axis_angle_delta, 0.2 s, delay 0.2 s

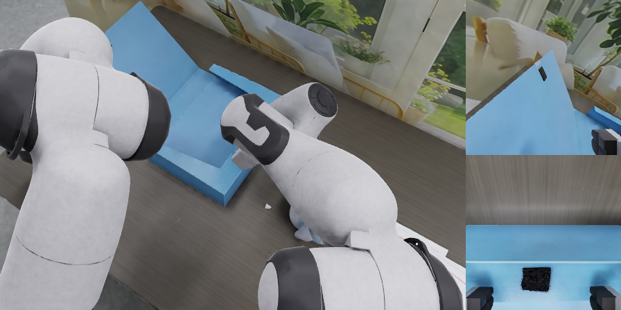R 598 269 71, -1 51 -86, -100 -3 0, 78. L 467 672 137, 91 0 -42, 21 -87 45, 78. Camera 94 -21 958, 43 29 -86, 56 -83 0

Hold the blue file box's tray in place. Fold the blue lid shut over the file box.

right position: -0.4 -0.5 -2.9; rotation: -0.66 -0.01 0.75 1.0
left position: -0.6 -5.8 5.6; rotation: -0.96 -0.28 -0.07 9.8
